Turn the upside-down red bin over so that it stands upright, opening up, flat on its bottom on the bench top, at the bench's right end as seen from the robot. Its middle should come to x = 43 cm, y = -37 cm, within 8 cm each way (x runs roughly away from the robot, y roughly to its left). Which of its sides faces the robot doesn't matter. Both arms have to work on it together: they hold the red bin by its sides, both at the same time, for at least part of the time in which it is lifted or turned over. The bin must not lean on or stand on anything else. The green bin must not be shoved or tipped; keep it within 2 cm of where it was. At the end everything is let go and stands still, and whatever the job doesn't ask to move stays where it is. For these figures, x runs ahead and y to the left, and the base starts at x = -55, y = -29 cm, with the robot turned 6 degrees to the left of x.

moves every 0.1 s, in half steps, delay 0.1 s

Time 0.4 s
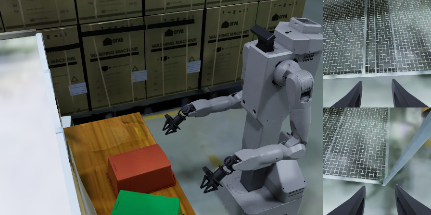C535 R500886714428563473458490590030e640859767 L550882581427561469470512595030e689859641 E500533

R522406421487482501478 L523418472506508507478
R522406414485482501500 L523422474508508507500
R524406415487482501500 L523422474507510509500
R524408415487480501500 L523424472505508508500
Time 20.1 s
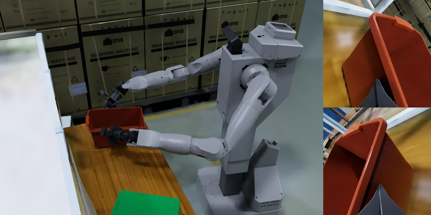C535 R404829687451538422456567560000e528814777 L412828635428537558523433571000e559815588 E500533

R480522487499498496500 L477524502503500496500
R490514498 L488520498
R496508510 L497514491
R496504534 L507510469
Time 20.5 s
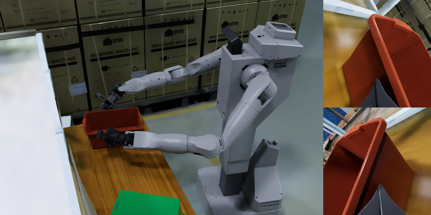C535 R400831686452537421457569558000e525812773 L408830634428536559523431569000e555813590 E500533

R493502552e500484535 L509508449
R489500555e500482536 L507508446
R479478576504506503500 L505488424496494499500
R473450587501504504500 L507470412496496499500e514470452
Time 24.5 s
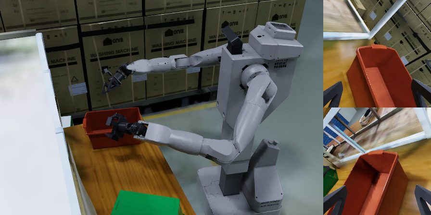C535 R407800706444531423450561561089e532803798 L422798618422530555528438573089e569805569 E500533

done
